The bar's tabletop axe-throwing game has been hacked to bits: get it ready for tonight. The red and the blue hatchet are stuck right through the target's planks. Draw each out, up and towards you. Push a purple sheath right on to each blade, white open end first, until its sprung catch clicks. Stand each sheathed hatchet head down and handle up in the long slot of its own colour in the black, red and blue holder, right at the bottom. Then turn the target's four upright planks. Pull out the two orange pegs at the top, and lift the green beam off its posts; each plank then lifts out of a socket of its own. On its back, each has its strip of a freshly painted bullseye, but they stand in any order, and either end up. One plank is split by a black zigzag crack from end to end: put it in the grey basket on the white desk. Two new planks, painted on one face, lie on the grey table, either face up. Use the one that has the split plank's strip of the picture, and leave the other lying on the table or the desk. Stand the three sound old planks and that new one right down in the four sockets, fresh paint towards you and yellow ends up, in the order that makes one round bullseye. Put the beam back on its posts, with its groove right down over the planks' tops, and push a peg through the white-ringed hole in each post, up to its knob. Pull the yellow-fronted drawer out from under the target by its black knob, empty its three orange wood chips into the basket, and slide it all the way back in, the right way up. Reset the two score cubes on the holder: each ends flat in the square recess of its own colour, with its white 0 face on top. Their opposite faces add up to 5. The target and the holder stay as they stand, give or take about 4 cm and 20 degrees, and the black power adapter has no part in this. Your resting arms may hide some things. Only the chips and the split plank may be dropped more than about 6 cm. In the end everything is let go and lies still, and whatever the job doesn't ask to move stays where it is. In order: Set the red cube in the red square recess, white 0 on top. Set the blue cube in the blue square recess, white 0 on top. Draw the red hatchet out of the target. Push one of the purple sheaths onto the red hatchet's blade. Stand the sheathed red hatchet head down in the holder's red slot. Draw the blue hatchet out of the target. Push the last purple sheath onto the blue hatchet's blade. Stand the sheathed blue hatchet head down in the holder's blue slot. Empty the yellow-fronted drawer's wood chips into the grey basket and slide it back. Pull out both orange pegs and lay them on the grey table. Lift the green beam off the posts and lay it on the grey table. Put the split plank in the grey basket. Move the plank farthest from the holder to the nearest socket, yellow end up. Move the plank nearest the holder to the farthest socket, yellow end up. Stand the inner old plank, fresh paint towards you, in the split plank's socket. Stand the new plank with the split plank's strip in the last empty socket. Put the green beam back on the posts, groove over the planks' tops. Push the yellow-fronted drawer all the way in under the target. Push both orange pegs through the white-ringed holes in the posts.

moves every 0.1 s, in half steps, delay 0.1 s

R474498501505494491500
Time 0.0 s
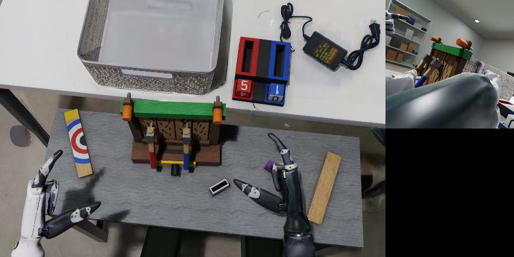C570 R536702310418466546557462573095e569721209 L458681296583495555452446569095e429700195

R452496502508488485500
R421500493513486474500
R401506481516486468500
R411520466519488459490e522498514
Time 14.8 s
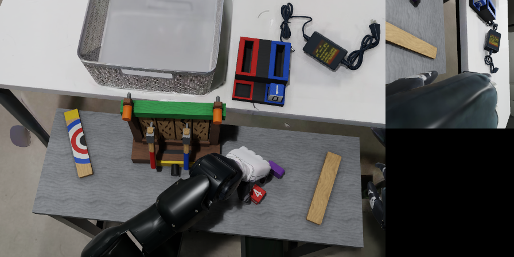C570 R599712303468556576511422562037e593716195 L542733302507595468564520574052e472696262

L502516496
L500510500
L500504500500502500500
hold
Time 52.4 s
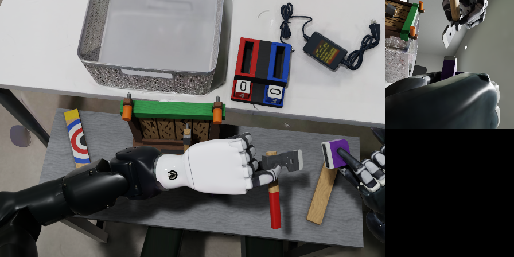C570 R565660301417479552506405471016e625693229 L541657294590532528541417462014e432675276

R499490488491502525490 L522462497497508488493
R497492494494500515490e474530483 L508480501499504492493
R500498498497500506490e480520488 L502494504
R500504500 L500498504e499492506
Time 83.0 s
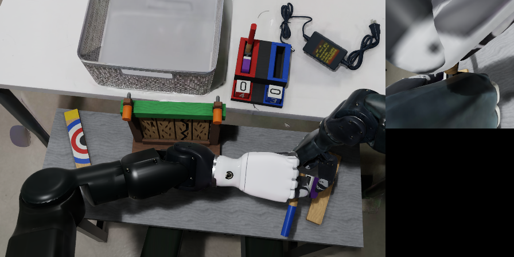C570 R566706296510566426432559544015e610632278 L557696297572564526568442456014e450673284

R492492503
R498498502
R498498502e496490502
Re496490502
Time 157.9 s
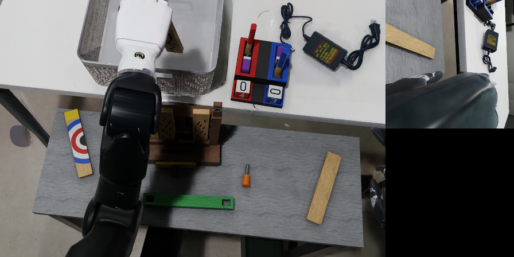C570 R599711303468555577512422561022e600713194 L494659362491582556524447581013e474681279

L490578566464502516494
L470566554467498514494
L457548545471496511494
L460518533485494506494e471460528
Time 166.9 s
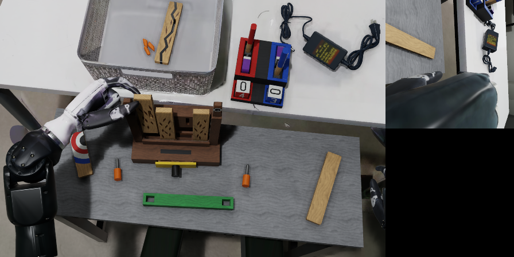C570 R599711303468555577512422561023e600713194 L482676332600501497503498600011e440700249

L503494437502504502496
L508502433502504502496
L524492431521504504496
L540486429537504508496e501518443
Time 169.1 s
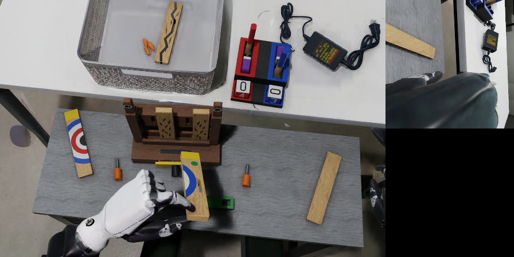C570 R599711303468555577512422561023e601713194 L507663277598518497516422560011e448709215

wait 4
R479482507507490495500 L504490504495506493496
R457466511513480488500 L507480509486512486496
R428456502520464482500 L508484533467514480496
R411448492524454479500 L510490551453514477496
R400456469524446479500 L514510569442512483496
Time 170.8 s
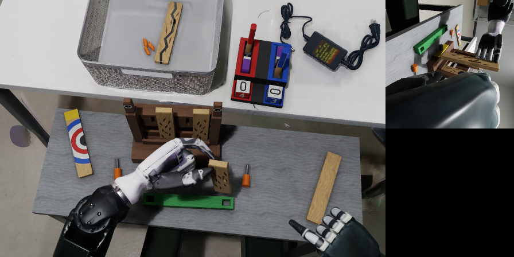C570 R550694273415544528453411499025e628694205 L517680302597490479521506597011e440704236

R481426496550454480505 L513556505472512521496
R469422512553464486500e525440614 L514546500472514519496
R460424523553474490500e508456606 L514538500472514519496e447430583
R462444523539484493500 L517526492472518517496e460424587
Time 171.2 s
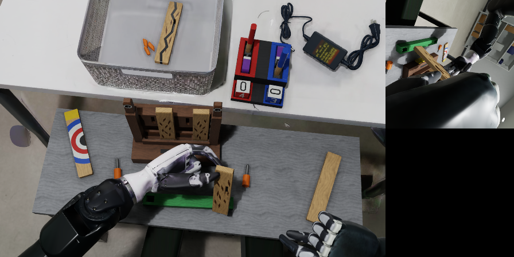C570 R545683273414546521449423461027e635683222 L521689300596494472529531591011e425692249

R464468516524492497500 L519516490467522514496
R475486507510496501500 L525478491464526500496
R488494503e505476526 L532446496460526489496
R496496502e515464522 L534410512463522474496
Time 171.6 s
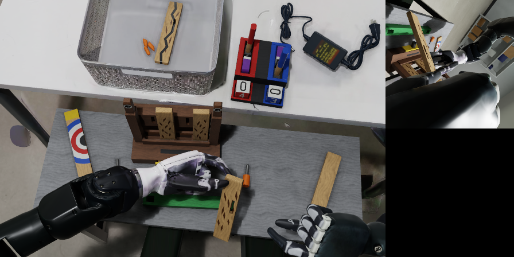C570 R539680275413544522451427452027e634681230 L526687297589482459544555571011e422681263

R502492504 L534386528466514464496
R505490505 L525396537472506467496
R502494500e510470515 L519412538477504473496e521466544
Re512464519 L511436541480502482496e513460541
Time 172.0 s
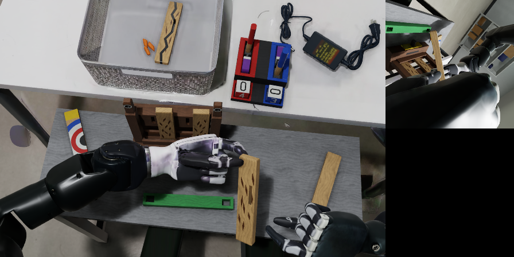C570 R539680275413544522451427452027e635677233 L530668303579452461561558554011e426675272

R504496504 L507450543481500490496
R502496504 L502472536483498496496
L501492522488500503496
Re505480511 L499500512495500505496e494466519
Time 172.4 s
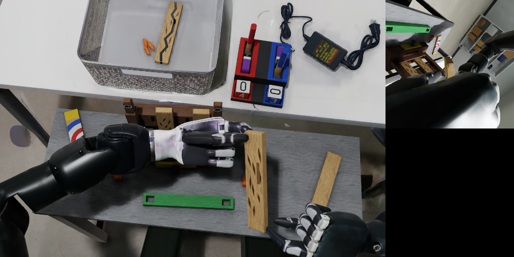C570 R540679275414545522450429451027e637674235 L531662309576444468564561546011e428670277

Re505480511 L501498506e494470515
R502496502 L500498504
L500494502
L500494502
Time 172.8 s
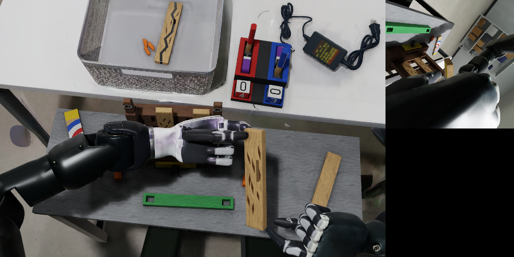C570 R540679275414545523450429451027e637672236 L531663309578446468563563546011e427667279

L500494502
L500496502
hold
hold
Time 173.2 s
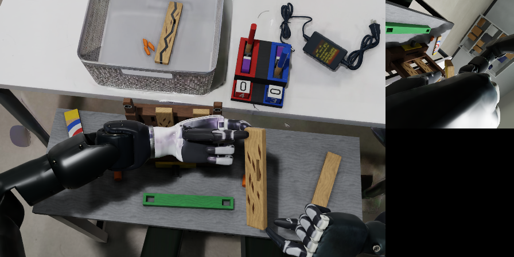C570 R540679275413545522450429451027e637672236 L531662309578446468563563546011e427667279

hold
hold
R491506505
R483512508502500500500
R479512509
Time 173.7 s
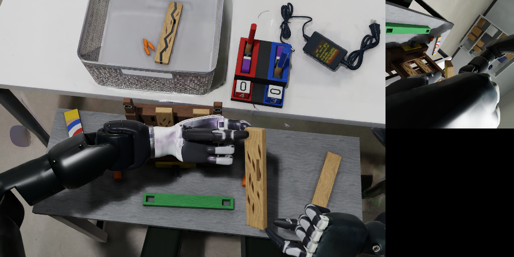C570 R539679275413544522451428450027e637672236 L531662310578446468563563546011e427667279

R481512508
R485510508e492500517
R487510508502502498500e494496517
R487506510
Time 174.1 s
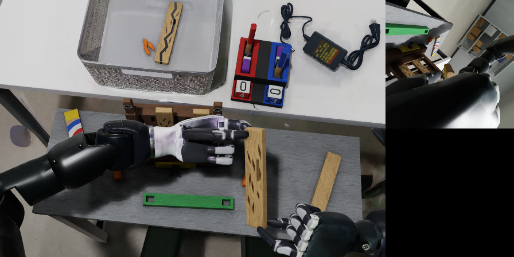C570 R536681276413544522451428450027e635674239 L531662310578446468563563546011e427667279

R487506510
R490506503
R496502500
hold
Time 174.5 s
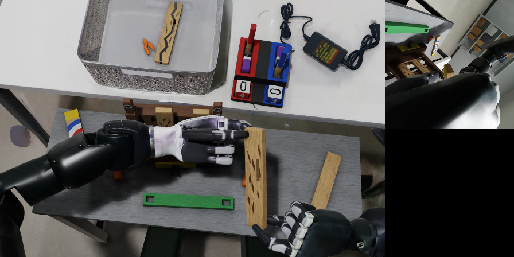C570 R535682277413544523451429450027e634674240 L531662310578446468563563546011e427667279

hold
R498502502500502500469
R498502502500502500469
R500504500500500500493e501492506
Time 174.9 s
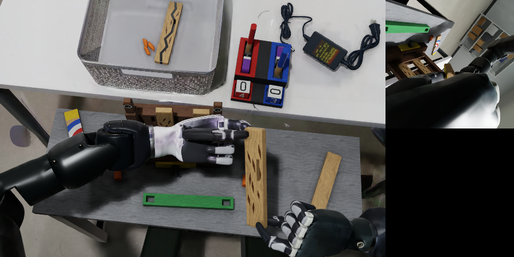C570 R535682277413544523450429450013e634674240 L531662310578445468563563546011e427667279

R500502502500500500493e501492506
R500498502500500500493
hold
hold
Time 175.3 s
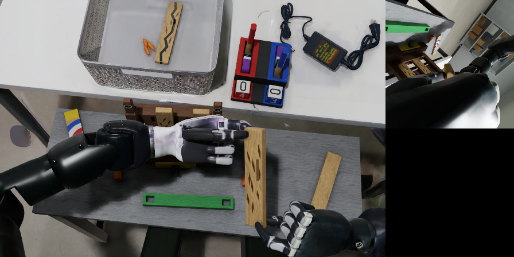C570 R535682277413544524450429450012e634674241 L531662310578446468563563546011e427667279

hold
L502500498500500500525
L502500498500502500525
L500500498500500500512
Le497484506
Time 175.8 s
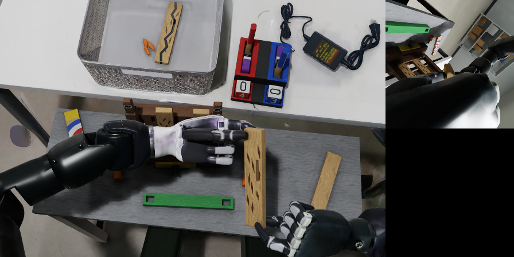C570 R535682277413544523450429450012e634674241 L531662309577445468563563546023e427666279

L483514506e487478506
L466528516
L466542518503500512500
L479550511506500519500
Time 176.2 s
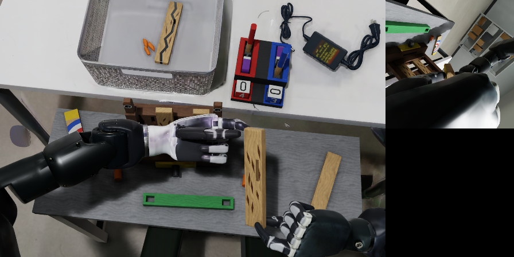C570 R535682277413544524450429450012e634674241 L526665312578446468563563547023e425662280

L492554497509504529500e490450519
L497552492513508539500e495430529
L493538493521508544500
L489524495525508541500
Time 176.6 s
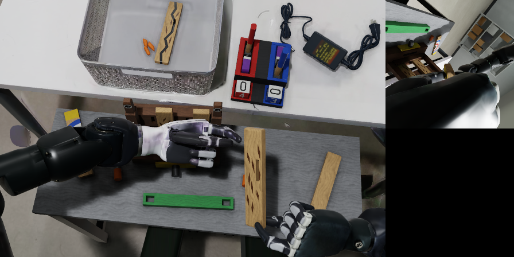C570 R535682277413544524450429450012e634674241 L525675311587468461549572550023e423654283

L481514494527510541500
L475508497527508543500e496402521
L470494500531508543500e496388519
L466486502535508542500
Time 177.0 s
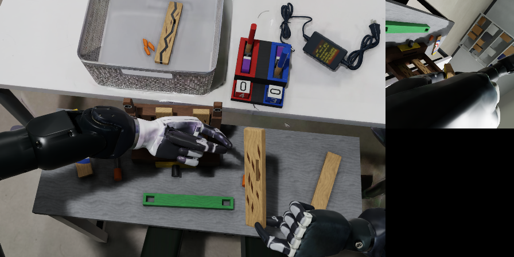C570 R535682277413544524450429450012e634674241 L521679309588502453531574560023e422638286

L466478502539508544500
L464480500542510545500e512378503
L470484505544512547500
L476488515548512551500
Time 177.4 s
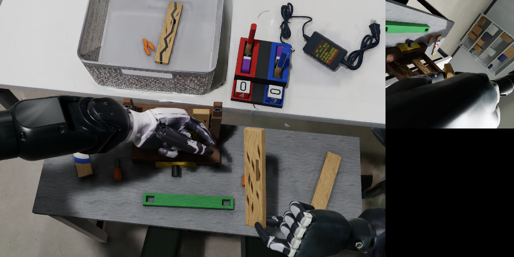C570 R535682277413544524450429450012e634674241 L514677309579540454513562578023e425618288

L485498524546510549500e571388508
L491508529542510547500
L498512538539510542500
L503514542536510536500
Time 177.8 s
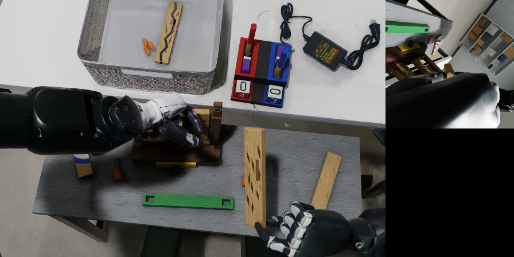C570 R535682277413544524450429450012e634674241 L511678315559574468502539592023e437601289

L503518540534510532500
L505518540532508530500
L506516536527508527500e581476507
L508514535525510525500
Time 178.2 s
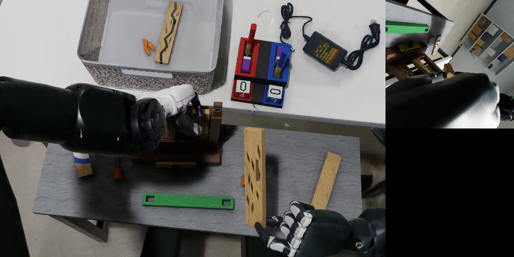C570 R535682277413544524450429450012e634674241 L511682323541589482500519598023e451596291

L510514535527510521500
L512514535526510519500
L509524525518508518500e575498501
L510530519514506514500e576500499
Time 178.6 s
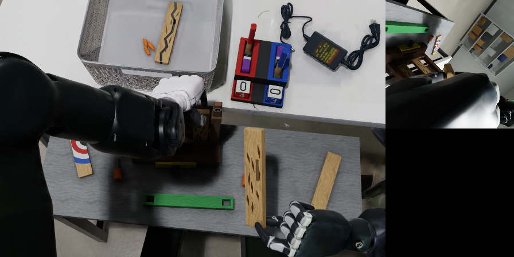C570 R535682277413544524450429450012e634674241 L513686329529596495504504600023e462595292

L509516511509506509500
L502506504504502504500
hold
hold
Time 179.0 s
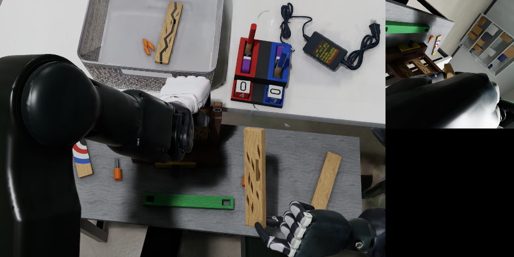C570 R535682277413544524450429450012e634674241 L515688330525597498507500600023e470596292

hold
hold
L498508502
L498516502
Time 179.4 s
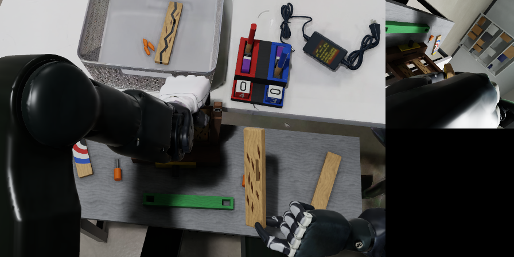C570 R535682277413544524450429450012e634674241 L515688331526597499507499600023e470596292

L498520500e526504499
L498522498e532502498
L498514498
L500510500
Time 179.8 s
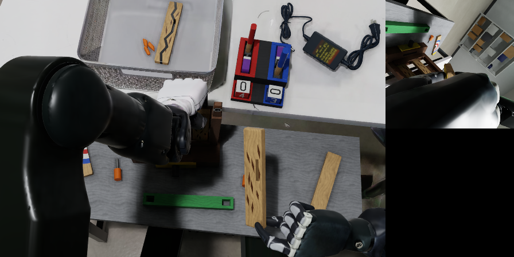C570 R535682277413544524450429450012e634674241 L514691331526597498506500600023e473597292

L500512502
L500512500
L500506498
Le512498497
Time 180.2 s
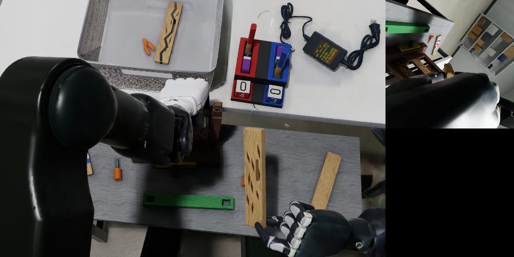C570 R535682277413544524450429450012e634674241 L514692331526597499506499600023e474597292

Le512496497
hold
L502500500500500502473
L502500500500500502473
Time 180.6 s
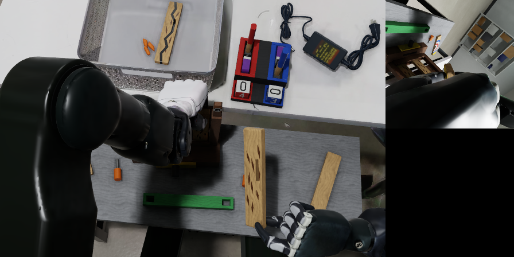C570 R535682277413544524450429450012e634674241 L514693331526597499506500600010e475597292

hold
hold
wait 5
R495486509491502509493 L498478498
R490470517482504518493 L498454496498500500496
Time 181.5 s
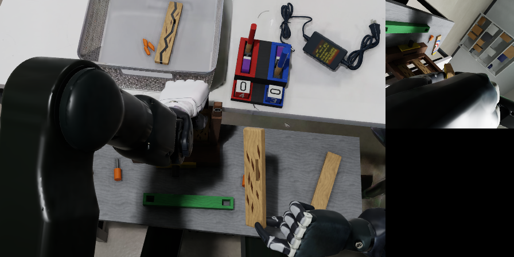C570 R535681278413543523451427453012e633674241 L514692331525597499506499600011e476596291

R484468522467504526493 L498452498
R478474523451504530493 L496460500
R478484517443504531493 L499478478
R477490507437504530493 L503488455
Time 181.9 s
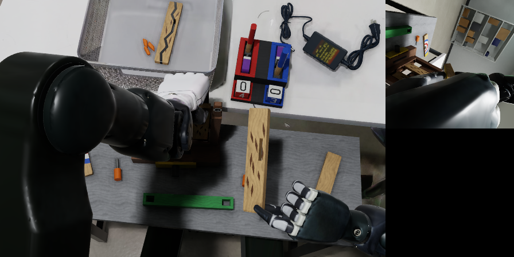C570 R532674284406530516467408481012e631677242 L514685329525597498506500600011e475590289

R480490500437504526493 L496478452502508502496
R485486496436504524493 L488462463504512504496
R490482497436506522493 L481432476504526504496
R490480497436506520493 L480412484502538504496
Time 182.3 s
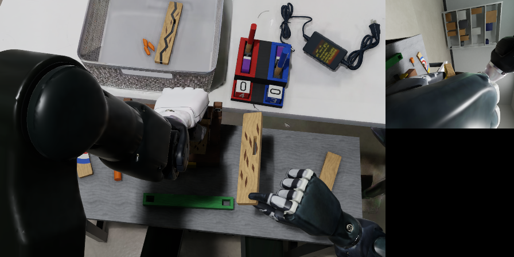C570 R530671285402519510484405528012e629682241 L513679320522597496517500598011e471583285

R487482506438504517493 L469418475498546498496
R481484512438504517493e474532503 L465432462495554493496
R476492521443504515493e463536512 L446466454494552487496e347506482
R470500522447502514493 L432490456498548480496e332540490
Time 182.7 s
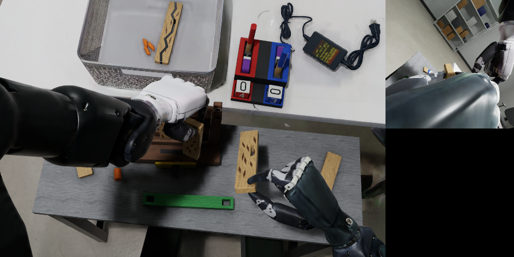C570 R529668290401512509497426567012e626684242 L507666312519597487556500583011e452576278

R474506521461500511493 L400516473508528479496
R480498520479500507493 L370536489518514486496
R479492541476504505493e494398603 L363542498524500495496e348572453
R475490561470508505493e478408603 L367542500522490501496e358572440
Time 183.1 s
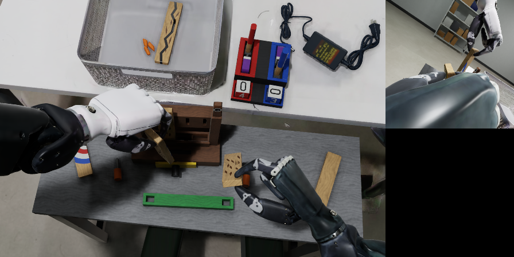C570 R524675293401507508503453588012e622681252 L487670308525597495570486570011e425584273

R465482579473508507493 L367540500527486507496
R455484580469508512493 L365542496530484513496
R450500574463508514493 L363536496538480514496e401562415
R452502572466510516493e440484555 L361532496546478511496e402572405
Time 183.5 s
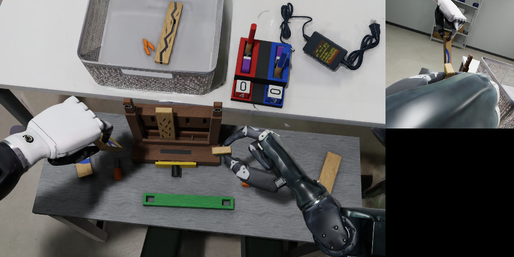C570 R519675309401504514513478597012e616671265 L462676309516596521568474568011e405595261

R457502565471510513493e448476550 L384524491534474502496
R463496559479508511493 L416522486522476497496
R471492548487504510493 L456512489514486496496
R476496537491502507493 L471506493510490497496e464546448
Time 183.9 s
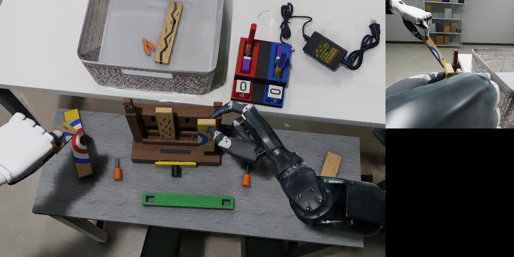C570 R514678322402501522522497598012e608669272 L447678309514590542559458569011e392605248

R484498518495500505493e487464524 L473510493508488497496
R488494503e496456521 L469514492506486497496
R496484502 L467518490506486497496
R499482506 L467514490508486497496
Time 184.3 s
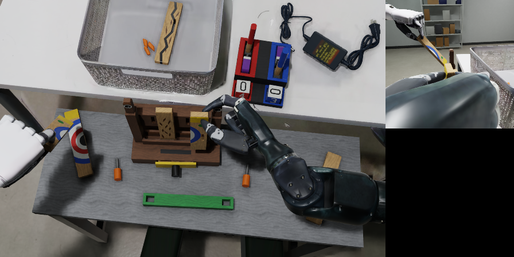C570 R512678324402500522522500598012e606665276 L444677310516586549554451568011e387614240

R500494502e501470510 L463516490510484497496
Re499464512 L460516489509482495496e473604410
R500488504 L450516490515474490496e477636388
R500488504 L438512489522466483496
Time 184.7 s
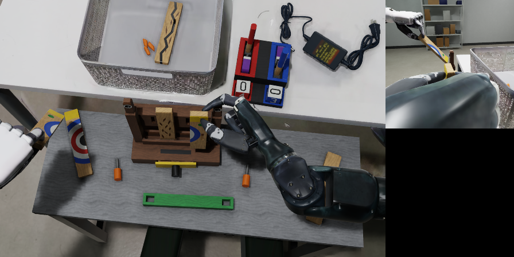C570 R511677324402499521521500598012e606661277 L442677311516582556550445567011e384625232

L406510489535448472496
R502508498 L374510489546432462496
Re499474508 L340522477546416464496
Re497472508 L316540461541408469496
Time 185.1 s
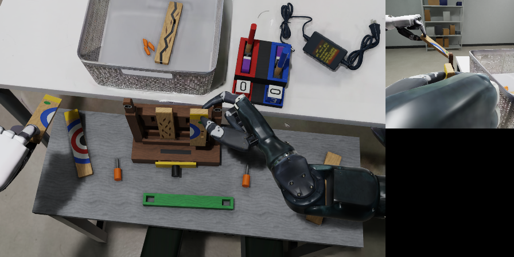C570 R512678323402500521521501598012e606659277 L435674314514564575528424559011e387651217

R498492502 L337550447520424484496
R498494502 L387548447502450496496e573588405
R500504500 L444522466496478504496e539538451
R500506498 L474506483498490504496
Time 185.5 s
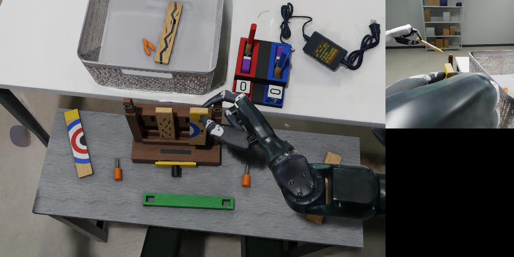C570 R511677324402500521521499598012e605657278 L411681306488558581502419558011e400676196

L482504488498494504496
L482504488498496504496
L487502491e519518488
L493502495e519520492
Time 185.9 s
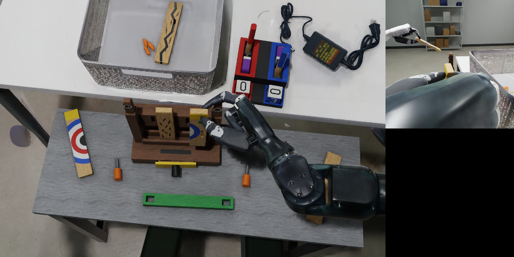C570 R511677324402500521521500598012e605657278 L409681305485558580503419559011e402678194

L496502496
hold
hold
hold
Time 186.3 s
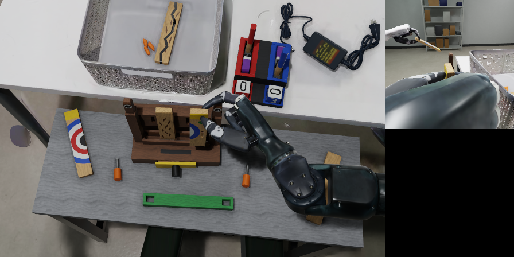C570 R511677324402500521521500598012e605657278 L409682305485557580502419558011e404680193

hold
hold
hold
R505498507
R508498515502500498494
